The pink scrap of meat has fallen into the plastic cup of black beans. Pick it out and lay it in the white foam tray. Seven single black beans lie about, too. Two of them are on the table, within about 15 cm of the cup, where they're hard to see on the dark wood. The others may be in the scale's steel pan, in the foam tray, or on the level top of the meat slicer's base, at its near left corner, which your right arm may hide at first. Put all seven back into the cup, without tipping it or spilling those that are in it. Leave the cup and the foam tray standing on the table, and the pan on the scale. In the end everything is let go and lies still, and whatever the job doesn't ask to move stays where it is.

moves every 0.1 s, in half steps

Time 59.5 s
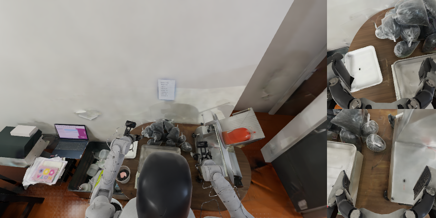C547 R568738370496559581600498506121e611739265 L451734405521560577597499474120e412746301

L492516479496506502460
L483530458491510507460
L474542445485516512460e436488467
L475542442483520514460e422474469
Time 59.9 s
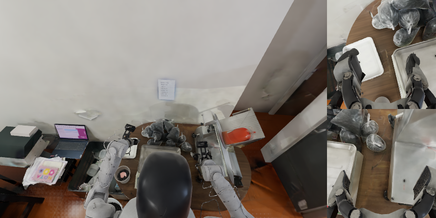C547 R568738370496559581600498506121e611739265 L449739398525565572594500467078e406745296

L475532459487514513472
L481534456485516512486
L480538446483520512500e439466475
L477530458487514512500e433458477
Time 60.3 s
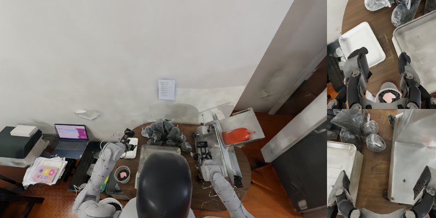C547 R568738370496559581600498506121e611739265 L444746387528575560588504454051e394740291

L475534459487516513500
L480540448483520512500
L479534456485514512500e451460479
L479532456487516512500e446446482
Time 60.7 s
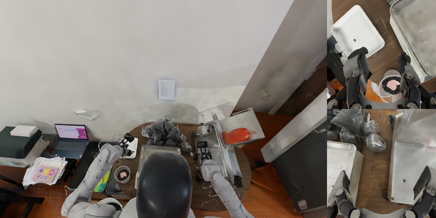C547 R568738370496559581600498506121e611739265 L441753378528583549582506443051e384733287

L474538447483520514500
L481534456485516512500
L481534456485516512500e464452488
L478538446483520512500e456438485
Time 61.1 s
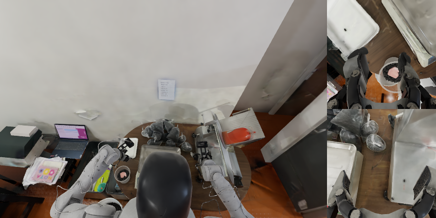C547 R568738370496559581600498506121e611739265 L437759369527589536573505432051e377724284

L477532456485516514500
L481534456485516512500
L480538446483520512500e475450491
L481532456485516512500e473442495
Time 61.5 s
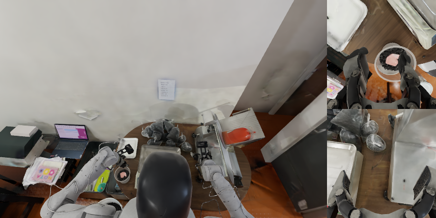C547 R568738370496559581600498506121e611739265 L433766359523595523564503423051e372716282

L479528460487514512500
L484524464489514509500
L484524466489514509500
L488522469491512507500e490468501
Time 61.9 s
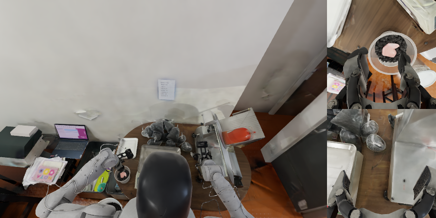C547 R568738370496559581600498506121e611739265 L430771352519597513556501417051e370711281

L494514483494506503500e490464503
L492508487496504502500
L494508487496504502500
L494510485
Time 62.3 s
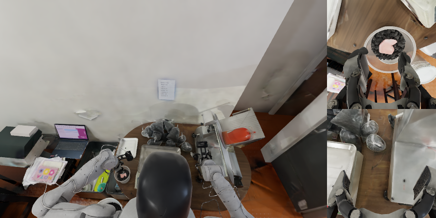C547 R568738370496559581600498506121e611739265 L428773350518598510553499415051e369706281

L496510484496502502500e494480499
L494510485496504502500e494478501
L495508489
L495508489498504502500
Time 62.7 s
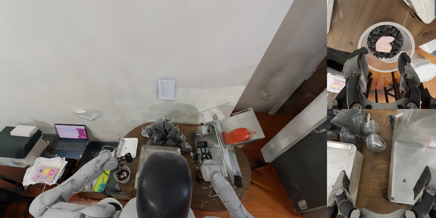C547 R568738370496559581600498506121e611739265 L428775347517598508551499414051e368703281

L497506490
L497504494
hold
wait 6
L502520502
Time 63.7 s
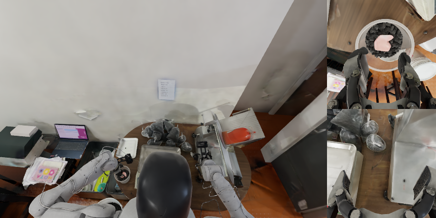C547 R568738370496559581600498506121e611739265 L427775346516598507551498414051e368703281

L504540502
L508550497
L506550497
L504542500
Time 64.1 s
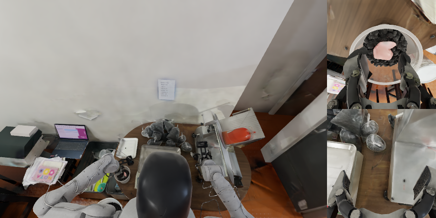C547 R568738370496559581600498506121e611739265 L428785347515598508550499414050e369708281

L502534498
L500522500
L500514500
L500506502500498500460e499492506
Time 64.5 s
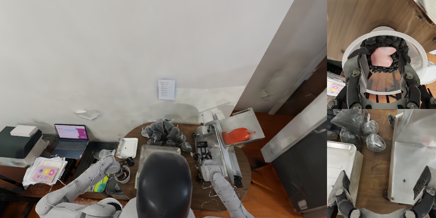C547 R568738370496559581600498506121e611739265 L428789346516598508550498414046e370710281

L498502500500498500460e498490504
L498500500500500500460
L500500500500500500460
L500500500500500500461
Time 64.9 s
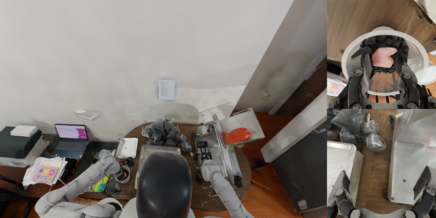C547 R568738370496559581600498506121e611739265 L428789346516598508551498414040e369708282

L500476502
L500452502
L501460508
L501484508
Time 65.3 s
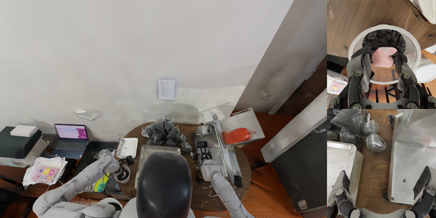C547 R568738370496559581600498506121e611739265 L428783346516599507551498414040e369706282

hold
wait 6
L501476506500494500490
L502452514502488498490
L503448544506480497490
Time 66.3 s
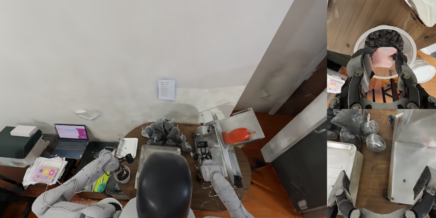C547 R568738370496559581600498506121e611739265 L428778349516598509556498417040e369705283

L503458562508474497490
L506470554506480495490
L504482556506480495490e514510531
L506492568506474497490e518514538
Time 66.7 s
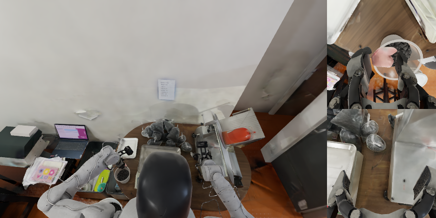C547 R568738370496559581600498506121e611739265 L429773360516598515569500428040e371709288

L505496562504478498490
L505500564504480498490
L504506570506474497490
L507506560506478495490e520508534
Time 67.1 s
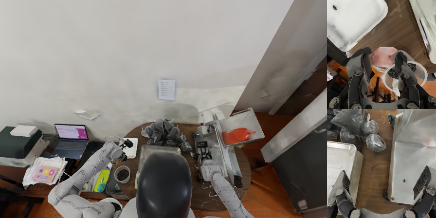C547 R568738370496559581600498506121e611739265 L430773373515597521580500440040e376714295

L505512560504478496490e520502534
L502518568506474497490
L505516560506478497490
L504526552504478498490
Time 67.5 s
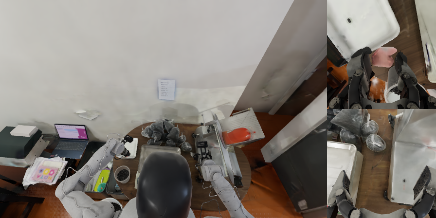C547 R568738370496559581600498506121e611739265 L431776385514595526589500454040e381716301

L503538558504474498490
L505538546504480498490
L504540532504482498490e518506516
L501540524504482498490e513506513
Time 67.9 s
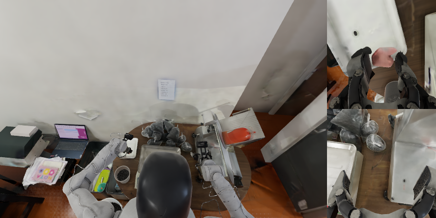C547 R568738370496559581600498506121e611739265 L432784394511594531595499469040e386719305

L498540516502486498490
L500532514502490498490
L497522506500494500490
L500520502
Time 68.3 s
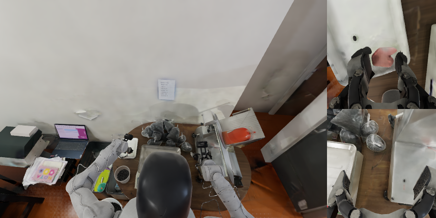C547 R568738370496559581600498506121e611739265 L432789396511594533597498474040e388721306

L500522502
L498524498
L498520498
L498520500
